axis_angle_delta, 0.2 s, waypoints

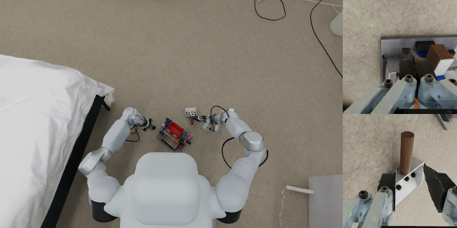R 526 -188 55, 21 66 -72, 9 72 69, 34. L 441 105 82, -1 -42 -91, 83 -50 22, 0. Camera 43 -14 1495, 34 0 -94, 1 -100 0

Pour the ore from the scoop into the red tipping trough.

right position: 0.2 1.2 -1.6; rotation: -0.47 0.88 -0.07 0.3; gripper: 3.3
left rotation: -0.72 0.05 -0.69 0.1
